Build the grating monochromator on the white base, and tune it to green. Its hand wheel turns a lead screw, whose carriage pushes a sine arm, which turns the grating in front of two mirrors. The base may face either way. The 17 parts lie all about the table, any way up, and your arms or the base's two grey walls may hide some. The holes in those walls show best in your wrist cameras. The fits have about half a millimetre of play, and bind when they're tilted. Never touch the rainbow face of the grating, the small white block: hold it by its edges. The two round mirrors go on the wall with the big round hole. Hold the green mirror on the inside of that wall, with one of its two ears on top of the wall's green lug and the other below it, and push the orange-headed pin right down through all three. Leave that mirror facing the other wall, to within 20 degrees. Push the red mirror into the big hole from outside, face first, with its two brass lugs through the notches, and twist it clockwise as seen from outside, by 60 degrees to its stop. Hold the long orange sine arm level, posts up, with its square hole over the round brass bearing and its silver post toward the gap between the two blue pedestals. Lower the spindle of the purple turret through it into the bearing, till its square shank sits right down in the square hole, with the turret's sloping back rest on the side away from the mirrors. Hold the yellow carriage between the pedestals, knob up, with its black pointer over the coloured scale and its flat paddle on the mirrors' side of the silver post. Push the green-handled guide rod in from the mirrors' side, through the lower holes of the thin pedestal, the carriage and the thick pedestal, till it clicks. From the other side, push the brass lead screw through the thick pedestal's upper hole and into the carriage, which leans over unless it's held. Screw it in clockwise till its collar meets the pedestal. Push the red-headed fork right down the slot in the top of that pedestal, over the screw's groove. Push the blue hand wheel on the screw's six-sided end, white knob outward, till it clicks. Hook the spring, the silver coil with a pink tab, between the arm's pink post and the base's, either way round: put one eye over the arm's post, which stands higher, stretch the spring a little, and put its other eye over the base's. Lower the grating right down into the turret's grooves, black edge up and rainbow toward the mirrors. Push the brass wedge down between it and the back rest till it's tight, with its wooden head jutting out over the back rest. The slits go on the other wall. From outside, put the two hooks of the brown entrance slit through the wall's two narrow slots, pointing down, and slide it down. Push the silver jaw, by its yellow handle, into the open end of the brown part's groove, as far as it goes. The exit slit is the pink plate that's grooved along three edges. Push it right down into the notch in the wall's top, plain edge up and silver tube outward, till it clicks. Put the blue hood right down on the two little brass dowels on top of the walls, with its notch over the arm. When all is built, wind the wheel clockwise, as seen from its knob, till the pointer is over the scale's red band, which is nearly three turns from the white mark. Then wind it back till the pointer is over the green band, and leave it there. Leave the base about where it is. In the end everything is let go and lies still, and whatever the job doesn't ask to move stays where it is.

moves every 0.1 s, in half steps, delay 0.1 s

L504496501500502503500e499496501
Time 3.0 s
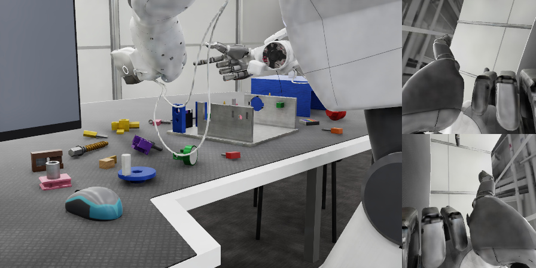C511 R503509604407501464530447420096e625470590 L461499570516471594432566532096e482471449

L511482506500508508500e494486503
L520466509501518518500e489472503
L531456509500526525500e484458504
L540450506498532533500e482446501
L544450499496538538500e482436499
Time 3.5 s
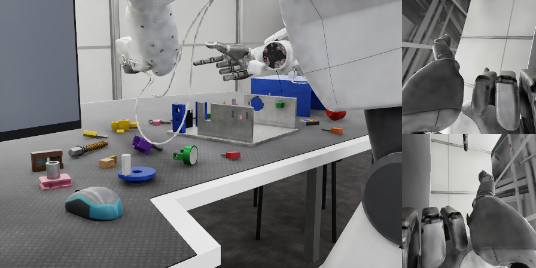C511 R503509604407501464530447420096e625470590 L467492572535476590428555543096e480464449

L542458486491542542500e483426494
L538468470486544545500e486418489
L528480455479542547500e490412482
L513492436473540547500e496410476
L497502421469536545500e503412469
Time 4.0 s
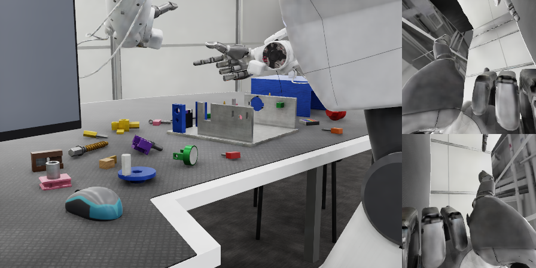C511 R503509604407501464530447420096e625470590 L477486563572510569432534565096e477444446

L482510405465532541500e509416463
L468514391462526538500e514422458
L458514381459520535500e520428452
L452512375457516531500e523438449
L451508374460512525500e524448451
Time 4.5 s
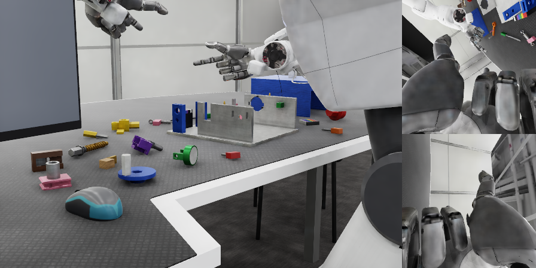C511 R503509604407501464530447420096e625470590 L470490534574556536438536570096e480423436

L454506377463506520500e526456452
L459504385466502517500e524464456
L468502399472502514500e523472460
L475500418477500508500e520482469
L483500441483498506500e514488477
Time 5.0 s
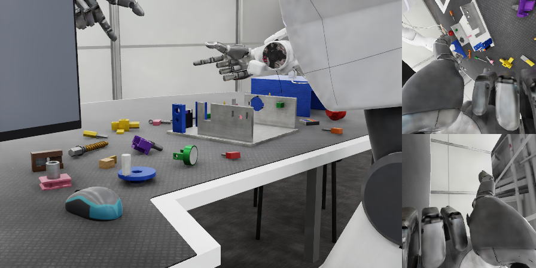C511 R503509604407501464530447420096e625470590 L460491504565575511435547560096e486413425

L490500467490500504500e509492486
L496500487e503498494
hold
hold
hold
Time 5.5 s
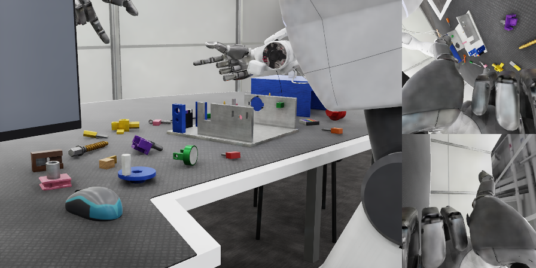C511 R503509604407501464530447420096e624470590 L458491498563577507434549557096e487412422

hold
R497494494503496500500e499496501
R490480482507486501500e491486506
R485466467514470503500e484470510
R482454453524458501500e480456514
R489450446530450499500e477442514
R504456445534442492500e477430514
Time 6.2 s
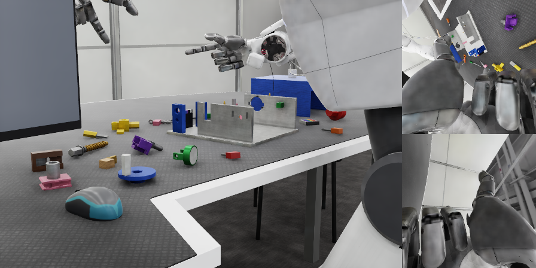C511 R499501595419507442550459424096e622462592 L458491498563577507434549557096e487412422

R523466452538438485500e482420510
R541476470540442478500e486414506
R562484495541446470500e492408500
R578488519541452462500e499408496
R590486540540462458500e506412489
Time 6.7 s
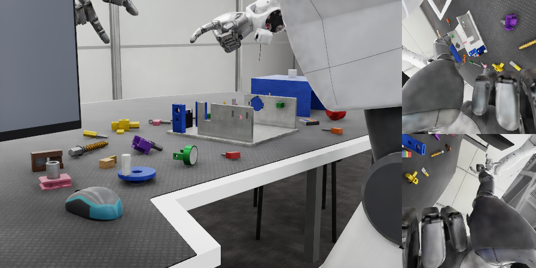C511 R509494586465545418579467448096e618440594 L458491498563577507434549557096e487412422

R597484555537472458500e511420486
R595478561531480461500e511430483
R582474557524488465500e511444483
R563478544518494473500e511460486
R538486527511498483500e509476492
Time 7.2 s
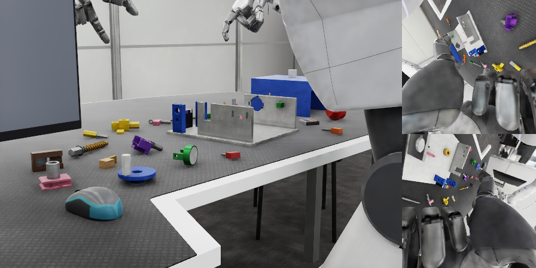C511 R531490598503573432575453453096e621422590 L458491498563577507434549557096e487412422

R514494511504500493500e503492497
hold
hold
hold
hold
L504492510504494493460
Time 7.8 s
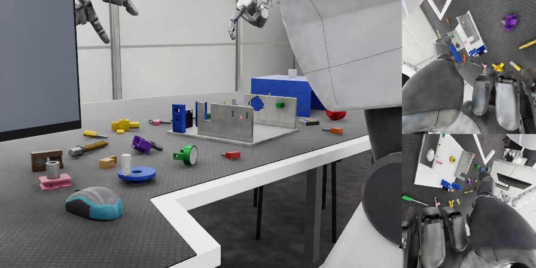C511 R535489600507575434572451452096e621420589 L458491498563577507434549557096e487412422

L507484518509490486460
L506486514509492489483
L506488514507492487500
L504484518509488483500e494524486
L506482520510488482500e494528480
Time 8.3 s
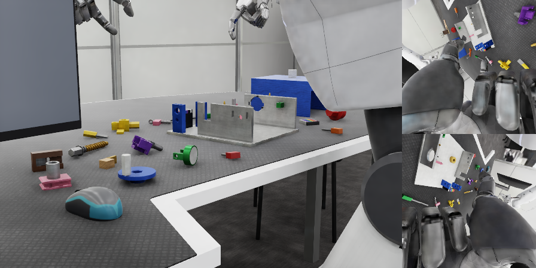C511 R535489600507575434572451452096e621420589 L459487502570569517435552555053e487414421

L503490511509492489500
L501488510507492490500
L503482517510490484500
L504480518510488482500
L503488511506492489500
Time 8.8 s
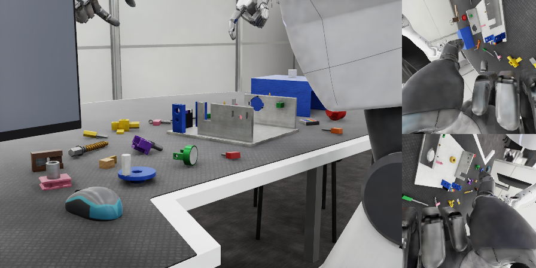C511 R535489600507575434572451452096e621420589 L460483506577557529438556554053e486418418

L500486511506492489500e497522489
L499480516509490483500e497526486
L499480513511488480500
L500488508507492487500
L499486510506494489500
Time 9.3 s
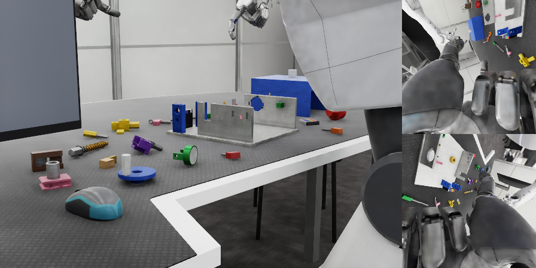C511 R535489600507575434572451452096e621420589 L460478509581543540441560553053e485422416

L496480513509490483500
L496478513511488480500e499518490
L499488507506494489500e499518490
L494488506506494489500
L491480508510488482500
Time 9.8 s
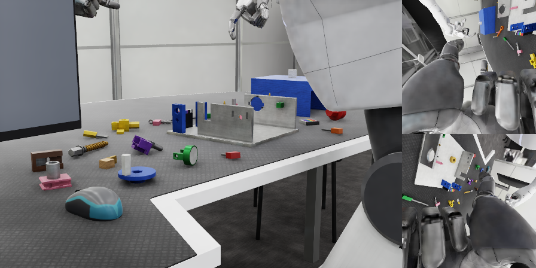C511 R535489600507575434572451452096e621420589 L459474512582529549445564554053e485425415

L493480510511488480500
L490480510511488480500
L486478508510488479500
L489482506509490480500
L487482504511488480500
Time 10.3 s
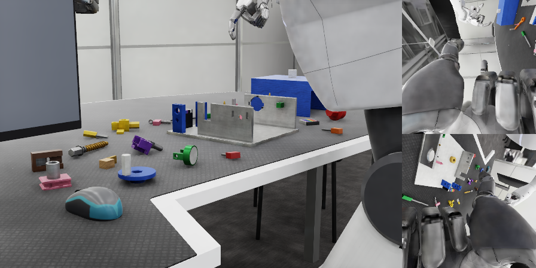C511 R535489600507575434572451452096e621420589 L456468514580509560452568555053e485427414

L483482503511486477500
L486486503507488482500
L484486501509490480500
L479484499511486477500
L484490499510490482500e501514490
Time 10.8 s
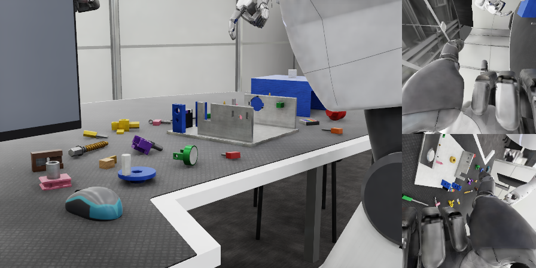C511 R535489600507575434572451452096e621420589 L452463515572487568459571557053e485429413

L483492497509490480500
L477492494509486475500
L482494496507488482500
L482500493507490482500
L476500490509486477500
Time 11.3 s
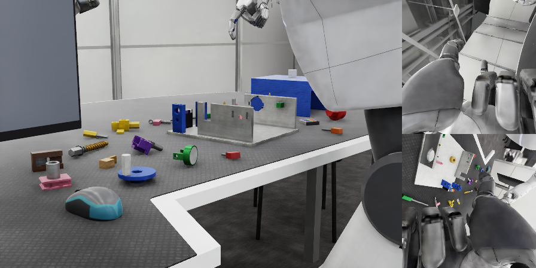C511 R535489600507575434572451452096e621420589 L447461514560469573466573559053e485432411

L480500491506488480500
L482504490506490480500
L479506487509488477500
L482508487507490479500
L482510487506490480500
